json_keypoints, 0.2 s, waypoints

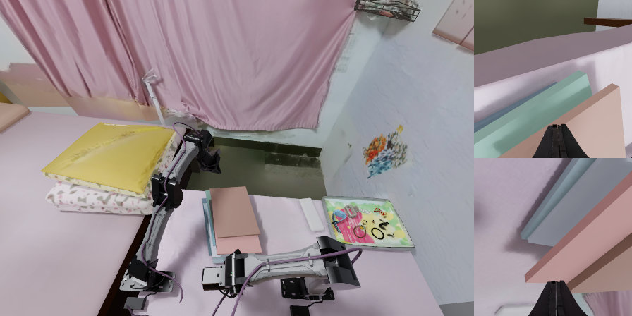R 60 -51 148, 45 -10 -89, 68 68 27, 0. L 469 78 157, -3 -53 -85, -8 -84 53, 0. Camera -119 -13 924, 67 0 -74, 4 -100 3
{"right": {"points": [6.1, -39.0, 255.0, 53.4, -57.5, 145.8, 66.9, -43.8, 151.2]}, "left": {"points": [472.4, 141.9, 258.2, 468.0, 69.5, 162.1, 469.7, 86.3, 151.4]}}

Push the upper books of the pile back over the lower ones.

{"right": {"points": [-17.2, -45.3, 244.5, 38.8, -67.1, 140.1, 50.1, -51.3, 144.9]}, "left": {"points": [473.9, 124.5, 235.6, 461.1, 49.4, 142.4, 462.1, 65.8, 131.1]}}
